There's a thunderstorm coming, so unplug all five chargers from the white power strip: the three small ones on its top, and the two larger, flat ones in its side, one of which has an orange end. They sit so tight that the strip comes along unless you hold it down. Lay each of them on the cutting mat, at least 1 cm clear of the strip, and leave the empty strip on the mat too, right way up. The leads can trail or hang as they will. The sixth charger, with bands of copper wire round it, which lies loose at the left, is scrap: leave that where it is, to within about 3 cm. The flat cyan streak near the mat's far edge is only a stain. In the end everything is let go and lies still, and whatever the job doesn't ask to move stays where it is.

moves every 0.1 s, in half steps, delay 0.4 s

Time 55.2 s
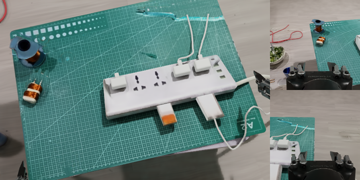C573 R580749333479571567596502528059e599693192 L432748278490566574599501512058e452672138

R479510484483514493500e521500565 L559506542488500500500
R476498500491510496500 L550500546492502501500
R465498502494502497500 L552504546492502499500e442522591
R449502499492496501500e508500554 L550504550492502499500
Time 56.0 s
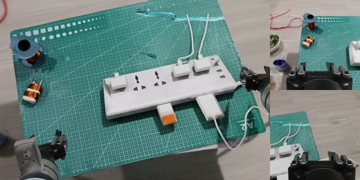C573 R571750330498583556600499505051e623687216 L452749295483579559597501526053e427684168

R453502501494494499500e503492560 L530500534
R453504499494494499500e494496554 L531502530496502499500e495506558
R445504500491492496500 L539506534492502499500e498508575
R435504498490492500500 L537500539494502501500
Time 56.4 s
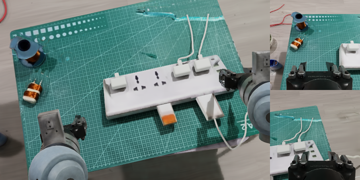C573 R559750330496587549600500509051e623688229 L462750304485583553597501525053e423689186

R436502502500482502500 L539502540494500499500
R433504500508470503500e520474546 L545506541492500499500e516508578
R460506495506480501500e525470541 L527504529e492492564
R468504498504482499500 L523502529496500499500
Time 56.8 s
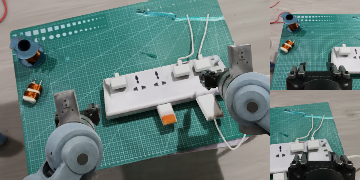C573 R548751329494590543599500514051e620688240 L469750310486586550597501525053e425692199

R449504499506474501500 L531506530494500499500
R447506498506472501500e512472545 L538502536494500499500e510494567
R456508498506476501500e515468552 L533504531494500499500e497484571
R463504503506480501500 L523502531496500501500
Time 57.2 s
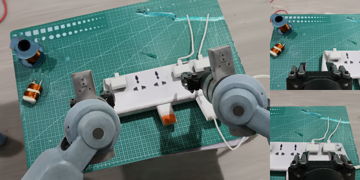C573 R536751330485588545596501529051e621685249 L477751317487588546597501525053e428693212

R464504497504482501500 L524504525494500501500
R470504498504484501500e505474540 L525504521e499482551
R470504498504484501500e506468546 L520502522496500499500e486474552
R479506502504486499500 L512504521
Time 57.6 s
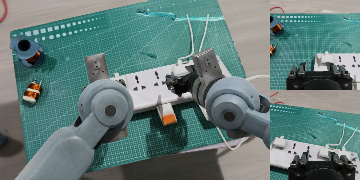C573 R526752330475586545589501546051e623681256 L484752323488590542597501525053e430692224

R479506502504488499500 L511506516498500502500
R488506500502494500500e502476531 L511506506e486476534
R488508498502494500500e503470537 L507506507e475468538
R495510503502492498500 L500508512500502502500
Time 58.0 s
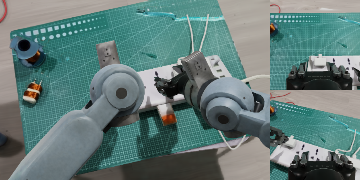C573 R519752330469584544583501556051e623677263 L488753327489591539597501525053e431689233

R498510502 L503508505
R501510504502496500500 L504510503e483476525
R498514502502494500500e503476525 L508512503498500498500e480468533
R502512500e502472531 L497506506
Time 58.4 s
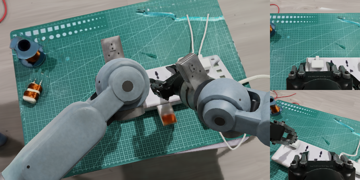C573 R516754330466583544579500561051e623673269 L490754329488592538597502525053e429685239

R504508503502496498500 L497506504
R502510500502494498500 L500510500498500500500e488476522
R504510501 L500508500e488476522
R506504503e502490509 L493500505
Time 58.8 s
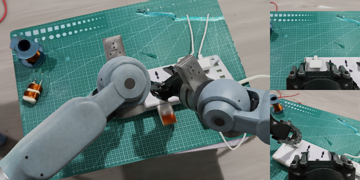C573 R515756330464583543577500564051e623671271 L491756329489592537597501525053e427682243

R504502503e503492507
R504502501
R504502501
R504502501
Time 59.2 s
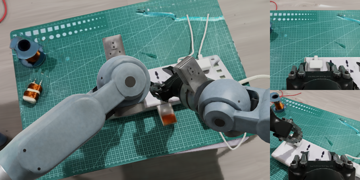C573 R514757331463583543575499566051e623669273 L491757329490593536597501525053e425679245

hold
hold
hold
hold
R501510494500500500485 L500508500
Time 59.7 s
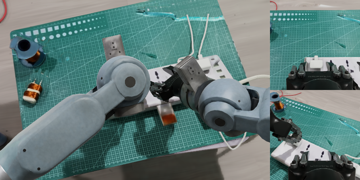C573 R515757331463583543575499566051e623668274 L491757329489593536597501525053e425679246

R500518488500500500485 L500518500
R499524484500500500490 L500522498
R494520487 L503522496e495486515
R496512491e496494511 L503514496e490480519
R495510495e495490513 L495508503
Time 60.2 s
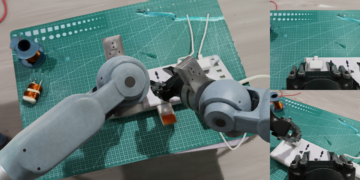C573 R515758331464582543575499566043e623668274 L491758330490593536597501525053e425678246

R498510500 L498510502
R498510500 L500510498
R494508499 L502510498
R494510497 L503512496e498490512
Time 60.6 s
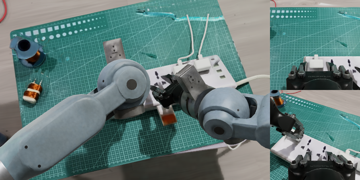C573 R515762328463582543575499566037e623669274 L491761329490593536597501525053e424677247

R494512497 L503514494e498488512
R494512497 L498510502
R494506497 L498506502
R494504497
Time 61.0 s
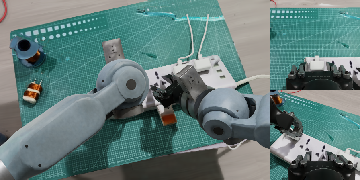C573 R516764329464582544575498566037e622668275 L491763329490593536597501525053e424676248

R494502497
R495502495e499494508
R497502495e499494508
R497502495
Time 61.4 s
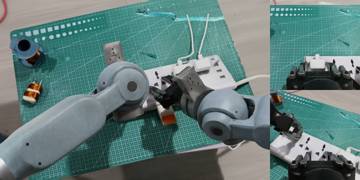C573 R516765329464582544575498566037e622669275 L491765329489593536597501525053e423675249

R499502496
R498502498
hold
hold
